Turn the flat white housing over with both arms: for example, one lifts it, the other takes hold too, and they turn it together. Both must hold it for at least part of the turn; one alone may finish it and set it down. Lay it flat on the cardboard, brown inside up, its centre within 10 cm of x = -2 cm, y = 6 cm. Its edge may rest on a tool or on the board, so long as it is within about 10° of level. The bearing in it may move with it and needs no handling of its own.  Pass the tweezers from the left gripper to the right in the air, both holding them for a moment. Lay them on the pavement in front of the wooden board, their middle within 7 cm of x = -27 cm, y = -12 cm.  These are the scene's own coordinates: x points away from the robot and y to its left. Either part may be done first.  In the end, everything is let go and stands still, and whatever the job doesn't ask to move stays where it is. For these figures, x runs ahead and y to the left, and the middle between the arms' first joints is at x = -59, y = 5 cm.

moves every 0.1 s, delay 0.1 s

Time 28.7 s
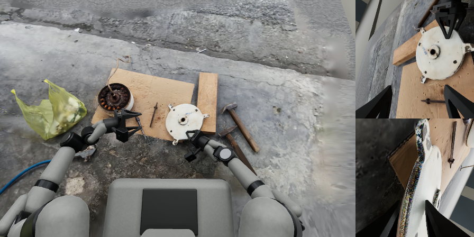C569 R515727318442559556448420530028e575647231 L465683318588537530494572430059e403639226

R503484500497500500474
R503480502496500501476
R503477503495500501479
R501473505495500502480
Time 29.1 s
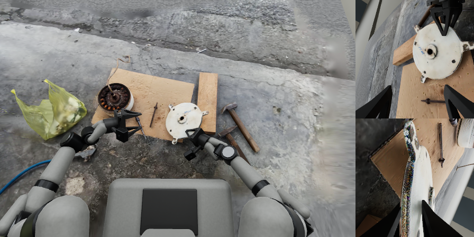C569 R514720318440560553450420534021e579644230 L465683318588537530494572430059e403639226

R498467506495499504480
R497464507494499505482
R497463506494500506484 L502500501
R495462506494501507485 L504501502
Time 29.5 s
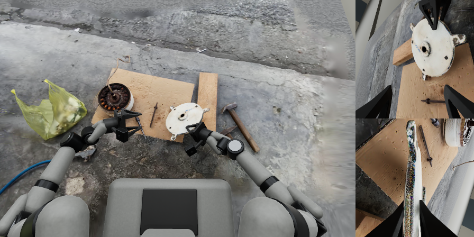C569 R513708319436560548456420541015e584638231 L466683318588537530494572430059e403640226

R495464504493504509487 L509504503
R493463505493506510487 L511506504
R491463507495510512487 L513507505
R491462509496512513490 L516509504
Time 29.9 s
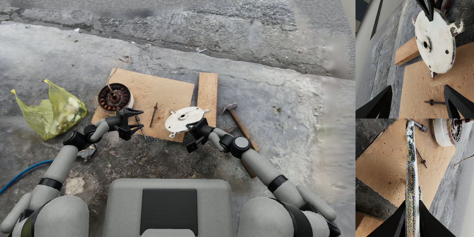C569 R513699318434560544467423555013e588634230 L468683321588537531494573432059e405641227

R492465508496512513490 L516509503
R493470506496509511490 L513508503
R493473505498507509490 L510506502
R493474506499506508490 L508506502
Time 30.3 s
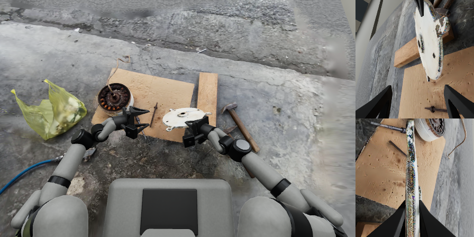C569 R511692318433556549488426567013e590632227 L473685322588536531494573431059e409644229

R493475507500505507490 L507506501
R494476507501504506490 L507505500499500500500
R494477507502504506490 L507505499
R494478507502504506490 L506505499
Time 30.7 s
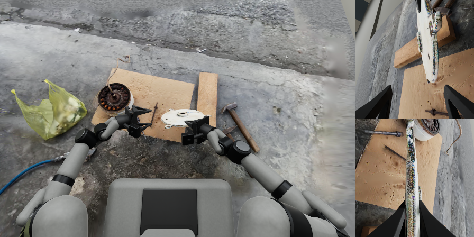C569 R511689318434555551497430571013e591632226 L475686324588537532495573431059e410645230

R494477508502504506490 L506504500
R494476508502503506490 L505504500
R495478508504502504490 L503503500
R495480508505501503490 L502503499
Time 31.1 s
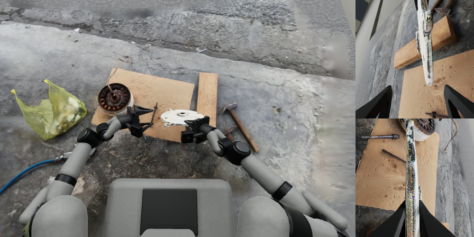C569 R510687318434554553503432573013e591631225 L477687324588536532495573431059e411646230

R495483507504500503490 L501504498
R495483507504500503490 L502503498
R495483507504500502490 L502503498
R495483507505500502490 L502503498
R495483507505499502490 L501503498
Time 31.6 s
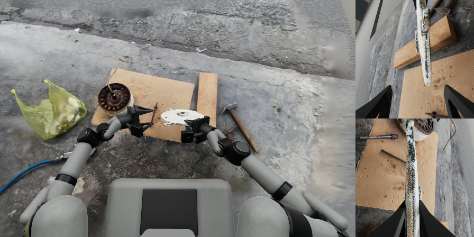C569 R510687318434553553504432573013e591631225 L477687324588536532495573431059e412646230

R494482507504499503490 L501503498
R494482507504499503490 L501502499
R495482507505499502490 L501502499
R494482507505499502490 L501502499
R495482507504499503490 L501502499
R494482507504499503490 L501502499
R494482507505499502490 L500502499
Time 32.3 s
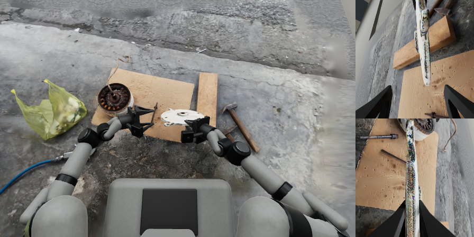C569 R510687318434553553504432573013e591631225 L477687324588537531495572431059e412646230

R495483507505499502490
R494483507504500503490
R494482507504500503490
R495483507505499502490 L502501500
R495483507505499502490 L505502501
R494482507504500503490 L511505503
R494482507504500503490 L515507505
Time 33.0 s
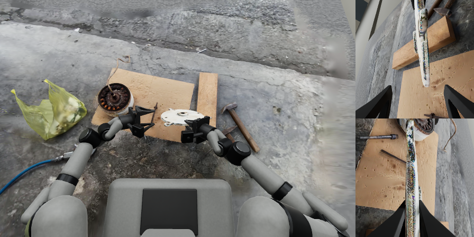C569 R510687318434553553504432573013e591631225 L478688324588537531494572431059e413647231

R495483507505499502490 L518507506
R494482507505499502490 L518505507
R494482507504499503490 L515504506
R494482507504499503490 L509502504
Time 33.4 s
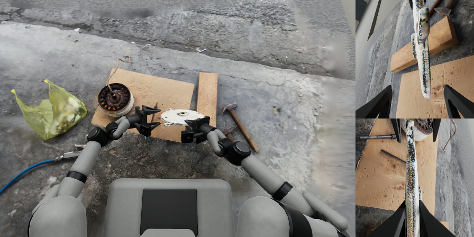C569 R510687318434553553504432573013e591631225 L485691326588537531494572431059e417649233

R494482507505499502490 L507502503
R494483507505499502490 L507503503
R494482507504500503490 L508503502
R494482507504500503490 L507502502
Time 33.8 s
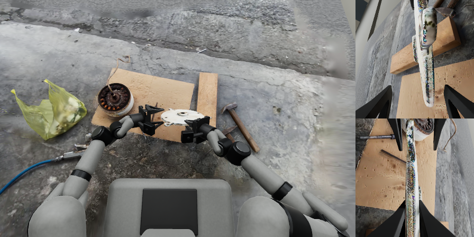C569 R510687318434553553504432573013e591631225 L488693327588537531494572431059e419650235

R494482507505499502490 L506502502
R494483507505499502490 L506502503500499500460
R494483507504500503490 L506503502500500500460
R494482507504500503490 L504502501500500499460
